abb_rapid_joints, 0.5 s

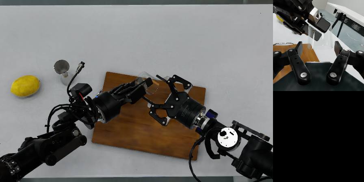R joints 41 -20 5 63 41 27 5, 448 -37 151, 62 76 -22, 78 -55 31, 70. L joints -38 12 -19 -62 71 6 -17, 458 -14 172, 61 -76 -22, -33 -50 80, 50. Camera 87 7 1209, 31 0 -95, 0 -100 0
T_ROB_R: MoveAbsJ [41.2,-19.7,4.8,63.4,41.2,27.4,5.5], vmax, fine, tool0;
T_ROB_R: g_MoveTo 69.7;
T_ROB_L: MoveAbsJ [-38.4,12.4,-18.7,-62.1,71.0,6.2,-17.0], vmax, fine, tool0;
T_ROB_L: g_MoveTo 49.6;

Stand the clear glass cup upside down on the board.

T_ROB_R: MoveAbsJ [40.4,-22.3,4.6,66.4,40.7,27.4,6.4], vmax, fine, tool0;
T_ROB_R: g_MoveTo 70.2;
T_ROB_L: MoveAbsJ [-38.4,12.3,-18.7,-61.8,71.0,6.2,-17.0], vmax, fine, tool0;
T_ROB_L: g_MoveTo 8.0;
